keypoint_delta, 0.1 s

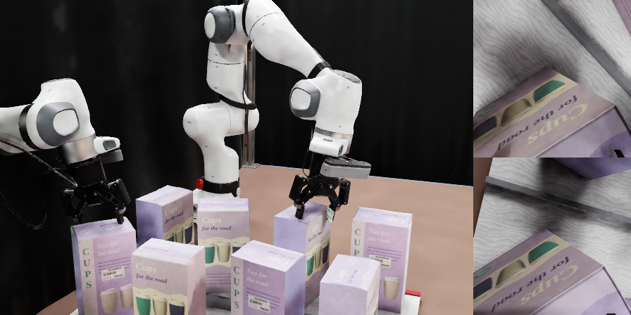R -305 550 1244, 22 97 -2, 97 -22 -12, 81. L 182 548 1286, -19 98 -9, -89 -21 -40, 81. Camera 771, 0 29 96, 100 0 0

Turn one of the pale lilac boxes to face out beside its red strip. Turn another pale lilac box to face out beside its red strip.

R491505488494500492496503524 L503505511514501484493499503
